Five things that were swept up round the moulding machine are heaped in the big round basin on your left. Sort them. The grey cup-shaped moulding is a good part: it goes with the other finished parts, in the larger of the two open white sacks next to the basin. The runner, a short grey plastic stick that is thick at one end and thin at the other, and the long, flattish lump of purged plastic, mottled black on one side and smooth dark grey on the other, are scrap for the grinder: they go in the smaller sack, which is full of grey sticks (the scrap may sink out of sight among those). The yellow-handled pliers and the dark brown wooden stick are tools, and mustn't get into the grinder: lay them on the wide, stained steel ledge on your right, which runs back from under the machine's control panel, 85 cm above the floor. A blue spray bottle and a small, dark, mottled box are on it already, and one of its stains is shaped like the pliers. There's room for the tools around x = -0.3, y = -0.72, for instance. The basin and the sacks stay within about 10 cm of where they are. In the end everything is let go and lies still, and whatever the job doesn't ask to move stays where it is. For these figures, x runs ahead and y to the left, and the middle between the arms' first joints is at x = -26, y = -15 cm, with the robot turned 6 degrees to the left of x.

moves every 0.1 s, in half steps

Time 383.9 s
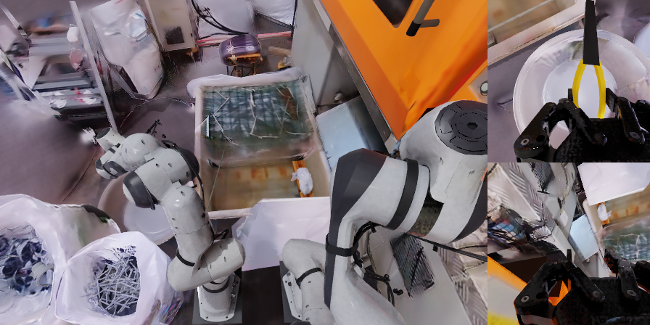C557 R594633335531587538407519532056e549664238 L383780408524597491466500406054e444658343

R473494711491480475500e533420577
R453510725491474477500e533422589
R428532738493470477500e528424601
R400554742493464479500e524432614
R365580736496460480500e519442621
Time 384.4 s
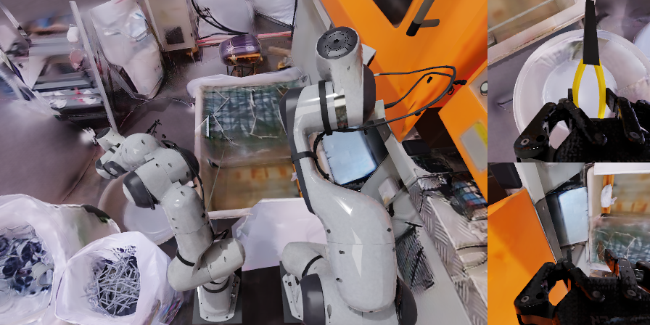C557 R574642397537583541409540502056e555645264 L383780408524597491466500406054e444658343

R334608724494456485500e512452630
R305634703495450489500e504464636
R279656674495448495500e496478637
R259670636496446500500e488490636
R243686591493446505500e480504631
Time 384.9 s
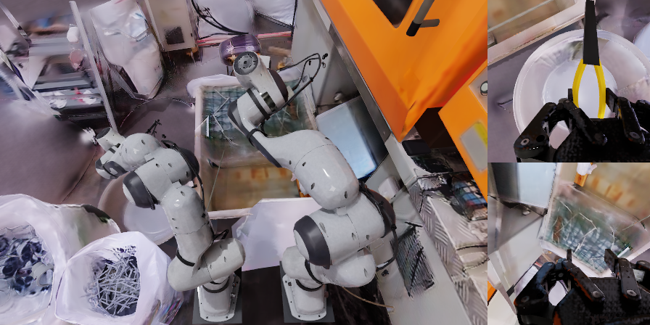C557 R517683442519584551421544456056e555639299 L383780408524597491466500406054e444658343

R238692548491446511500e471516628
R241688507490448515500e466526619
R248678468490452519500e461534609
R264664434488456522500e462542599
R284650409485460524500e460546589
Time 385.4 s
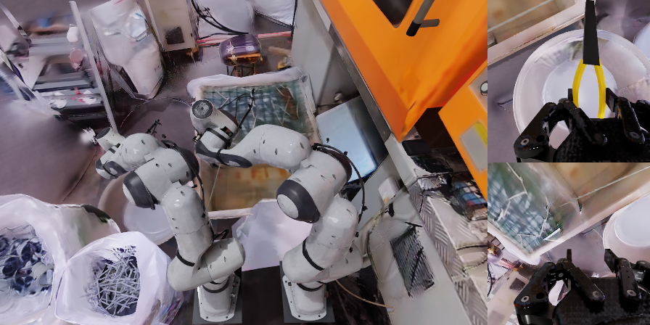C557 R450732435483589541444526421056e546647329 L383780408524597491466500406054e444658343

R310630394483464524500e459548575
R335606387485470524500e461548563
R362584390487474522500e466544552
R389568399488480518500e471540542
R415550416488484516500e476534531
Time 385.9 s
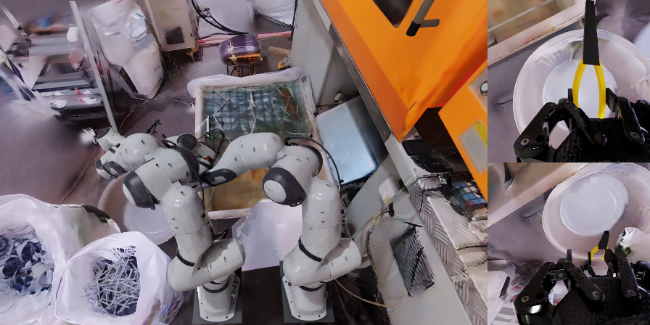C557 R413757406457588521463504407056e537658343 L383780408524597491466500406054e444658343

R440530439491488511500e482524520
R468514466495494507500e491514511
R488504487e497504504
R498498496
hold
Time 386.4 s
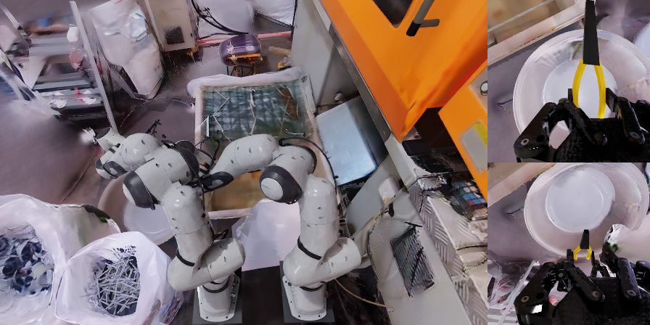C557 R407760400453587517466499406056e534662346 L383780408524597491466500406053e444658343

R498498498
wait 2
R484524502
R472548505
R465558508
R477532511
R487516512
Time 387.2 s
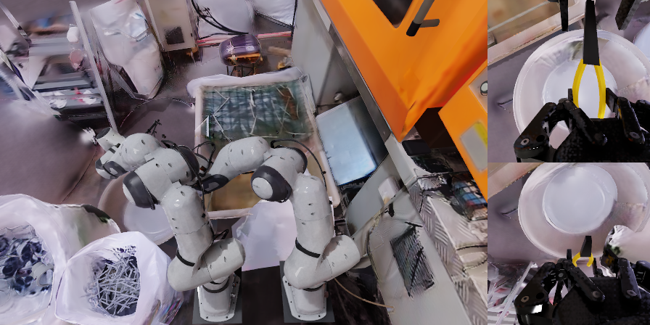C557 R402769401453587516466499406056e529668349 L383780408524597491466500406053e444658343

R487518506
R484530504
R485526506
R491516507
R490512503
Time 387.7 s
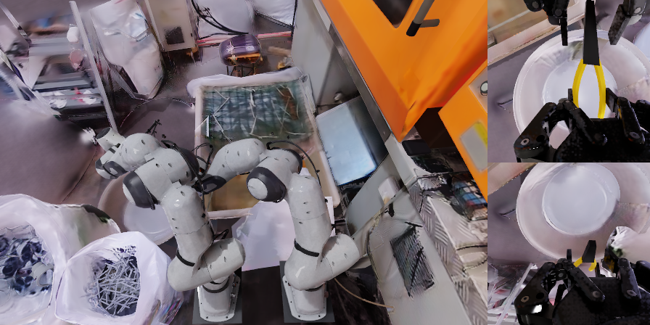C557 R399774402453587516466500406056e526672351 L383780408524597491466500406053e444658343

R490512503
R491514505
R491514505
R492512503
R496506502
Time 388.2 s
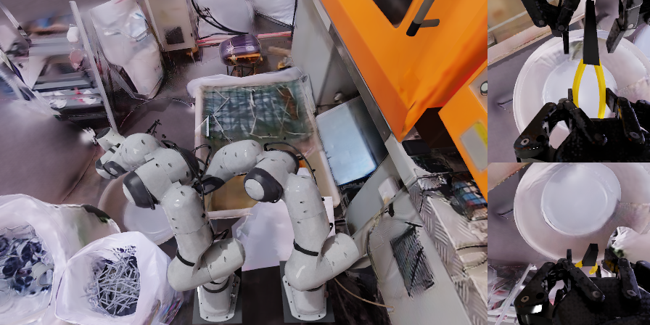C557 R397777403453587516466500406056e524674352 L383780408524597491466500406053e444658343

hold
hold
hold
hold
R498500500502500500460
R498500500502500500460
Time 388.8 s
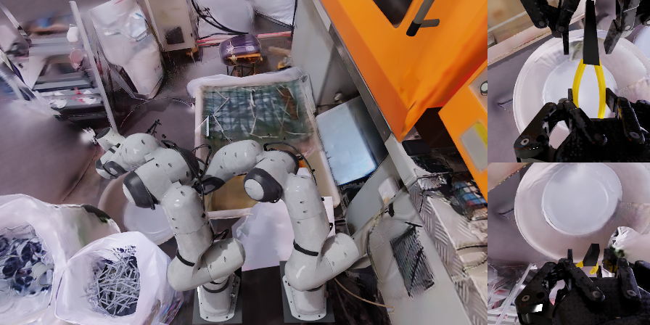C557 R397777403453587517466500406054e523674352 L383780408524597491466500406053e444658343

R500500500500500500460
R502498500500500500460
R502498500500500500464
R500500500500500500468
R500500500500500500468
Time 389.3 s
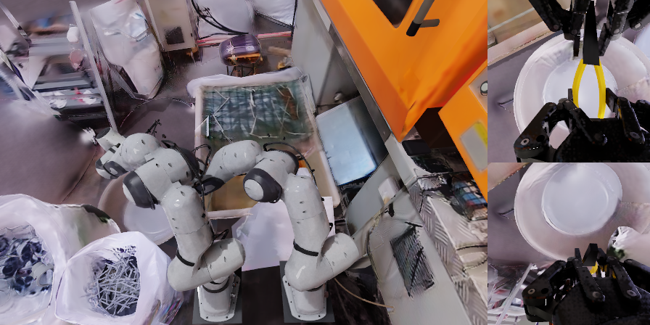C557 R397777403453587517466500406031e523674352 L383780408524597491466500406053e444658343

R500500500500500500468
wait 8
L500500500500500500532
L500500500500500500532
L500500500500500500532
L500498504502498500523
